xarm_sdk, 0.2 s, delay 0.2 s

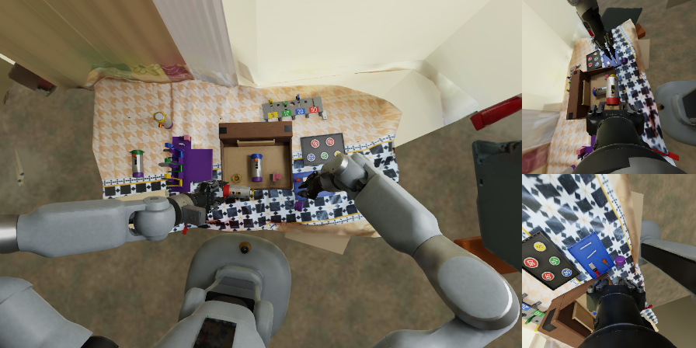R 435 -162 77, -19 33 -92, -95 19 26, 23. L 392 78 145, 35 -43 -83, -93 -10 -34, 46. Camera 364 -40 1082, 10 2 -99, 18 -98 0
right.set_servo_cartesian([435.2, -162.0, 76.6, 164.1, 16.1, -105.8])
right.set_gripper_position(196)
left.set_servo_cartesian([391.7, 77.9, 145.4, -157.4, -26.0, -94.3])
left.set_gripper_position(384)

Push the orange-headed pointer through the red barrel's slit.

right.set_servo_cartesian([443.8, -192.6, 56.3, 175.3, 14.2, -75.7])
right.set_gripper_position(189)
left.set_servo_cartesian([391.6, 77.7, 145.5, -157.4, -26.0, -94.3])
left.set_gripper_position(0)
